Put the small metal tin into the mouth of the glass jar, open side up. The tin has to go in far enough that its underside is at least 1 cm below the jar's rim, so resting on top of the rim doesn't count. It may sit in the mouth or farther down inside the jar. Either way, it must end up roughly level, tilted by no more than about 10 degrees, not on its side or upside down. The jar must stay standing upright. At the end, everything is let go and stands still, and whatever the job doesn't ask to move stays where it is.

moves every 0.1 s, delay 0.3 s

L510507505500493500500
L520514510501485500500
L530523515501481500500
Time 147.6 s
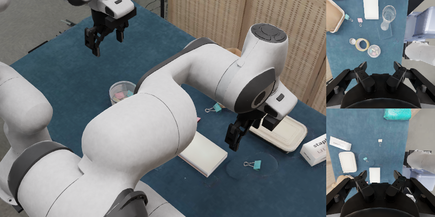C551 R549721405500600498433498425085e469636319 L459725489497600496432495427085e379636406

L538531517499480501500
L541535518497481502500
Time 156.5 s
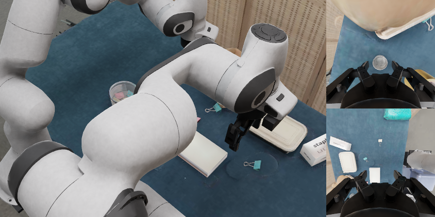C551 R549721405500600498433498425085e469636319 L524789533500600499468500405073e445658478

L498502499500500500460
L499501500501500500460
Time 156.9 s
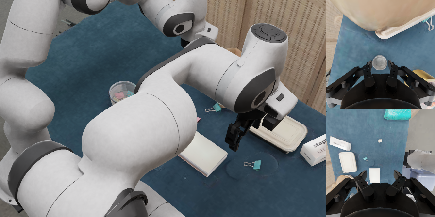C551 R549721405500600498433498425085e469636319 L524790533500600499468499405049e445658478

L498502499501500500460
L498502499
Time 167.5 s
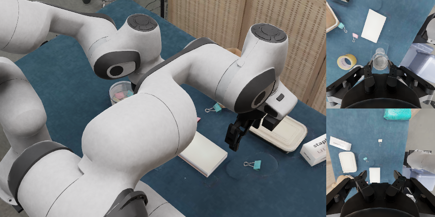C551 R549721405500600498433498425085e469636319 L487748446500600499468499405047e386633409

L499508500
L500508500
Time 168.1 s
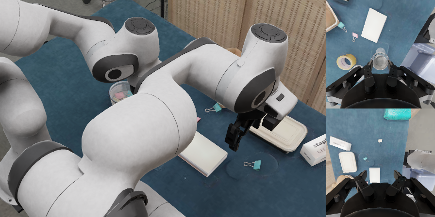C551 R549721405500600498433498425085e469636319 L487750446501600500468501405047e386633409

L502503500
L502502500
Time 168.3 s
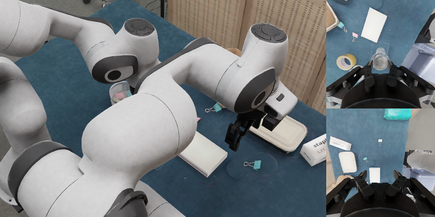C551 R549721405500600498433498425085e469636319 L487750446501600501468501405047e387633409

L502502500
L502502499
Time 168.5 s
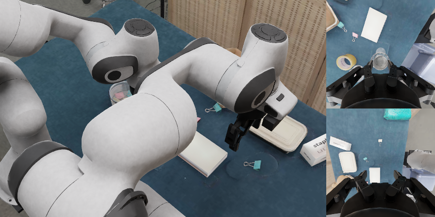C551 R549721405500600498433498425085e469636319 L487751446501600501468501405047e387633409

L503501499
L503500499
L503499500
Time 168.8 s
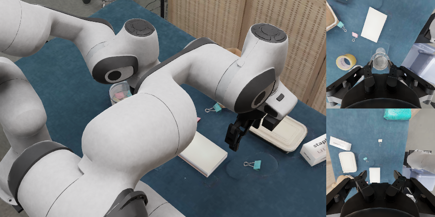C551 R549721405500600498433498425085e469636319 L486751446501600500468501405047e387633409

L502499500
L502499500
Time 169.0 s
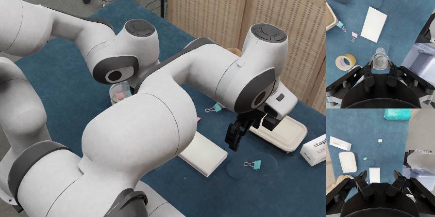C551 R549721405500600498433498425085e469636319 L487751446500600500468500405047e388633409

hold
hold
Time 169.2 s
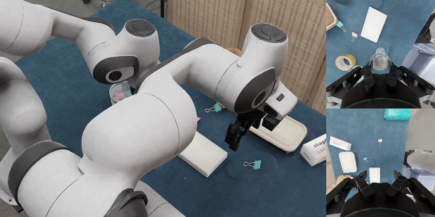C551 R549721405500600498433498425085e469636319 L487751446500600500468500405047e388633409

hold
hold
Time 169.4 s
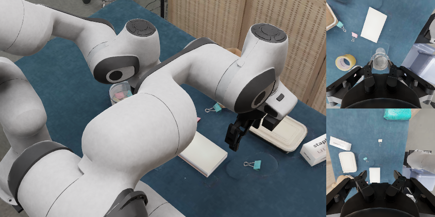C551 R549721405500600498433498425085e469636319 L487751446500600500468500405047e388633410

hold
hold
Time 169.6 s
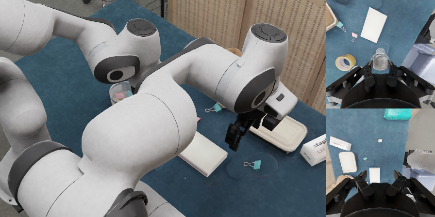C551 R549721405500600498433498425085e469636319 L487751446500600500468500405047e388633410

L499499500500500500517
L499499500500500500517
L499499500500500500517
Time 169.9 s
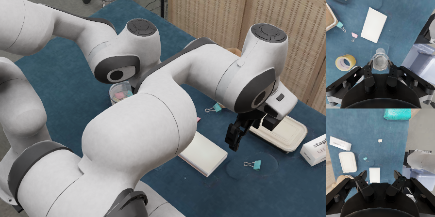C551 R549721405500600498433498425085e469636319 L487751446500600500468500405047e389633410

L499499500500500500513
hold
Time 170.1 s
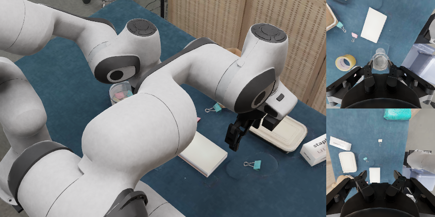C551 R549721405500600498433498425085e469636319 L487751446500600500468500405047e389633410

hold
hold
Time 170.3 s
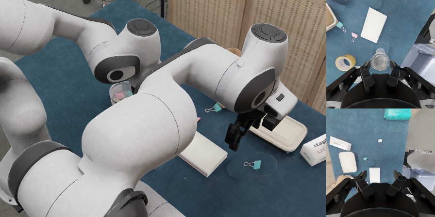C551 R549721405500600498433498425085e469636319 L487751446500600500468500405063e389633410

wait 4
L499490500500500500513
L499481500500500500513
L499463500501500500521
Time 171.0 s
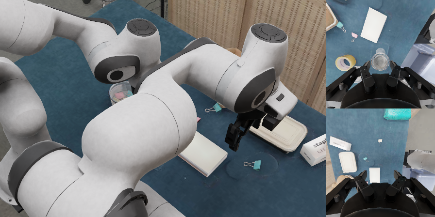C551 R549721405500600498433498425085e469636319 L487751446500600500468500405064e389633410

L499448502501500500509
L498438503502500499508
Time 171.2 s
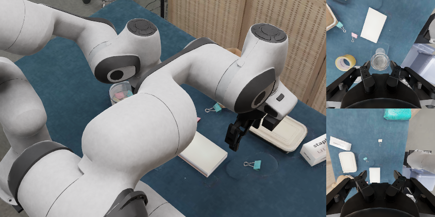C551 R549721405500600498433498425085e469636319 L487751445500600499468499405070e388633410

L496434505
L494452507503500499500
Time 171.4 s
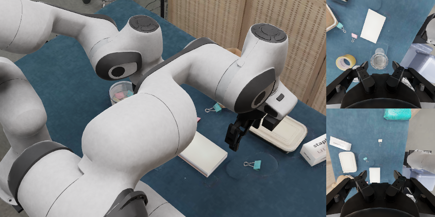C551 R549721405500600498433498425085e469636319 L488747445499600498468498405081e387633409

L493472508504500500500
L493490509504500501500
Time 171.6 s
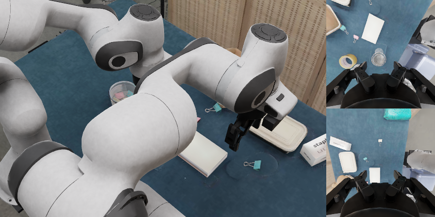C551 R549721405500600498433498425085e469636319 L489738444499600497468497405085e383635407

L493499509504500501500
L493501509503500502500
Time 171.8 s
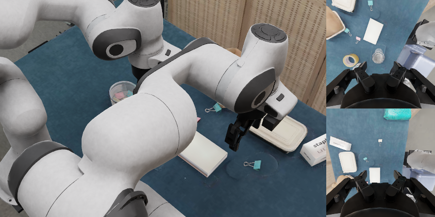C551 R549721405500600498433498425085e469636319 L489730443501600497468497405085e380637405

L493501509503500502500
L494501508503500501500
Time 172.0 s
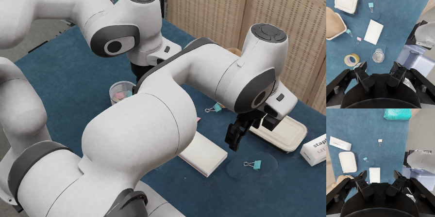C551 R549721405500600498433498425085e469636319 L489728443501600497468498405085e379637404

L496501505
L497501502
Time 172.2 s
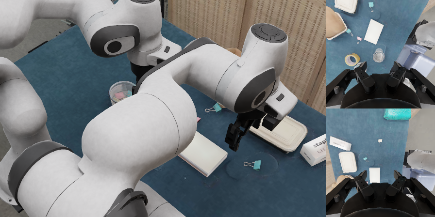C551 R549721405500600498433498425085e469636319 L489728444501600498468498405085e379637404

L498501500
hold
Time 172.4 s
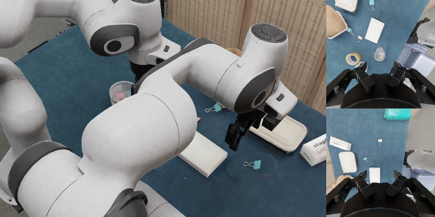C551 R549721405500600498433498425085e469636319 L488728445500600499468499405085e379637404

hold
hold
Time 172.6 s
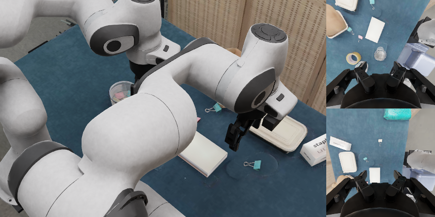C551 R549721405500600498433498425085e469636319 L487729446500600500467499405085e379637404

hold
hold
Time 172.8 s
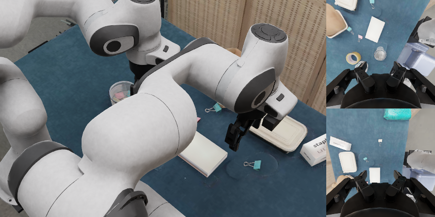C551 R549721405500600498433498425085e469636319 L487729446499600500467499405085e379637404

hold
hold
hold
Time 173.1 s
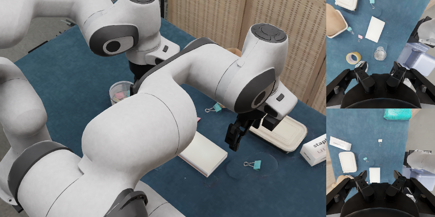C551 R549721405500600498433498425085e469636319 L487729446500600500468500405085e378637404

hold
hold
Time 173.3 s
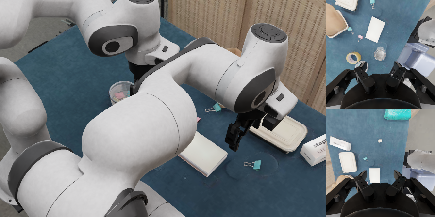C551 R549721405500600498433498425085e469636319 L487729446500600500468500405085e378638404

hold
hold
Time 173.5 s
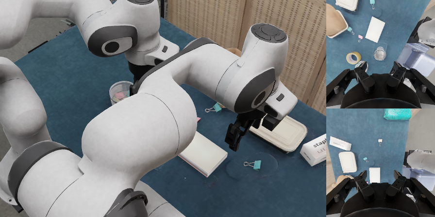C551 R549721405500600498433498425085e469636319 L487729446500600500468500405085e377638404

hold
hold
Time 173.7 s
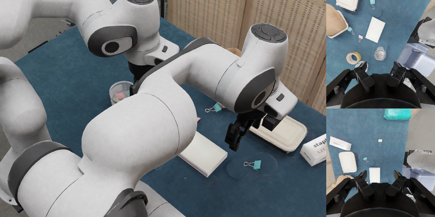C551 R549721405500600498433498425085e469636319 L487729446500600500468500405085e377638404

hold
hold
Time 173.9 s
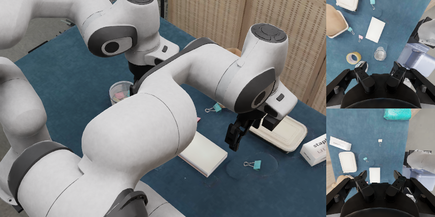C551 R549721405500600498433498425085e469636319 L487729446500600500468500405085e377638404

hold
hold
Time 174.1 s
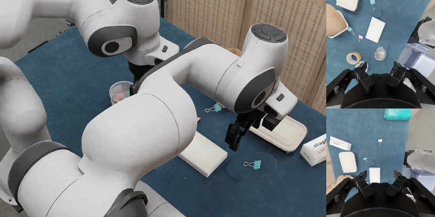C551 R549721405500600498433498425085e469636319 L487729446500600500468500405085e377638404

hold
hold
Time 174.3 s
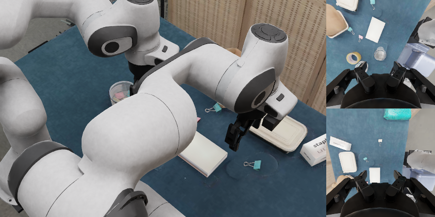C551 R549721405500600498433498425085e469636319 L487729446500600500468500405085e377638404

hold
hold
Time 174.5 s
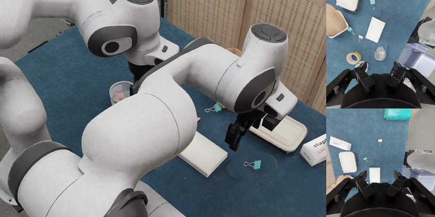C551 R549721405500600498433498425085e469636319 L487729446500600500468500405085e377638404

done
